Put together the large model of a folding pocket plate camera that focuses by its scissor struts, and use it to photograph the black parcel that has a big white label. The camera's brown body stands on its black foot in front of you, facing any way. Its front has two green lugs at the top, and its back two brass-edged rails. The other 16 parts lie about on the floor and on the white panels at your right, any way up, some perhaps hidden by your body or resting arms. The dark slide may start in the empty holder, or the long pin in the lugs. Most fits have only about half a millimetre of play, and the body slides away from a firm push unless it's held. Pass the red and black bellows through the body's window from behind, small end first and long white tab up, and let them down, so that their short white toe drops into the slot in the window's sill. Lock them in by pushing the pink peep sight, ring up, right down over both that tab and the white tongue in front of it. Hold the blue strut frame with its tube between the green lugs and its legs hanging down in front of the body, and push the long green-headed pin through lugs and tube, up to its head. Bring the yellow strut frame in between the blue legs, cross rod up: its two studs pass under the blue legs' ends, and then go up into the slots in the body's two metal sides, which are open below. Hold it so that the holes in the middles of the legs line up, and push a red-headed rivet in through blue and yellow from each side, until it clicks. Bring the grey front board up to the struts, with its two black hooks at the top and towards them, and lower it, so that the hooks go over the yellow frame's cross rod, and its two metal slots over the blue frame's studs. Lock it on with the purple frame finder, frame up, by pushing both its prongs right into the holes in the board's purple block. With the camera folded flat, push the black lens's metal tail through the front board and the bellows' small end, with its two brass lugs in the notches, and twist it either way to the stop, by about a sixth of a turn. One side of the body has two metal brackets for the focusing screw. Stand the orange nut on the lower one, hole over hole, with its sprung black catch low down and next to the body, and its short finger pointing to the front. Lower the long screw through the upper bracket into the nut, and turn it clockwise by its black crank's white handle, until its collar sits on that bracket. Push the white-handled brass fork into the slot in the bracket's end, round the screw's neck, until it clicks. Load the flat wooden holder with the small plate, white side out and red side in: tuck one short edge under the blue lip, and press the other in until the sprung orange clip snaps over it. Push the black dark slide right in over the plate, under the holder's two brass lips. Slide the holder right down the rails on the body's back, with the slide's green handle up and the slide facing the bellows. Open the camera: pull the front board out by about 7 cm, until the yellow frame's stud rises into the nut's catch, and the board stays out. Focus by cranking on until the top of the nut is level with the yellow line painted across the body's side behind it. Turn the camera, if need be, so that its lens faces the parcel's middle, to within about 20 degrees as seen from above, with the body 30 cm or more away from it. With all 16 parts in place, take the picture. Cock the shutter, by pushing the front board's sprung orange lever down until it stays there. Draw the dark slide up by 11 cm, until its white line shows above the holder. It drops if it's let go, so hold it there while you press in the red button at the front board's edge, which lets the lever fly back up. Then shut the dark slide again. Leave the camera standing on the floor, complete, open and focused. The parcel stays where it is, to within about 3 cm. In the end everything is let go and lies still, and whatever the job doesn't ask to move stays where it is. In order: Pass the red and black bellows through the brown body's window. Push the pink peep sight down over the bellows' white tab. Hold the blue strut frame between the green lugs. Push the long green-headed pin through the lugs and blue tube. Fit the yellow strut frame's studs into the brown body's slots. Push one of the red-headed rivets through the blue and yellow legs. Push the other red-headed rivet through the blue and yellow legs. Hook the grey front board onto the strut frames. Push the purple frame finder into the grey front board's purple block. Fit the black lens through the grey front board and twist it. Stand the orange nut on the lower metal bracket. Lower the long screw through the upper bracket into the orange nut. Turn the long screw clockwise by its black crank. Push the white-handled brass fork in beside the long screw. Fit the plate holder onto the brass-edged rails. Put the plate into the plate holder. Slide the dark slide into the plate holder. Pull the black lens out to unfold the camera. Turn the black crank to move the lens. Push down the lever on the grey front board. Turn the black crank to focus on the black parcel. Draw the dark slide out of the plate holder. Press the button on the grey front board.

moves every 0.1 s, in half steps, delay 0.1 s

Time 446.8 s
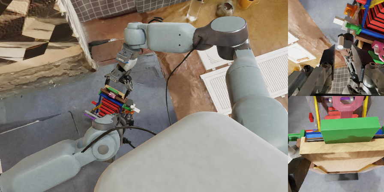C573 R465744323466574442414499550095e565650339 L482715299513587547402503521025e388643225

L504500517506506507500e501480529
L503498519508506506500
L505500515507506505500
L504500510505504504500
L501500507e502488516
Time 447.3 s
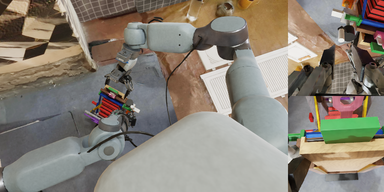C573 R465744323466574442414499550095e565650339 L483715302511585551403497526025e389641230

Le499486513
hold
hold
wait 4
L505518509
L509534515
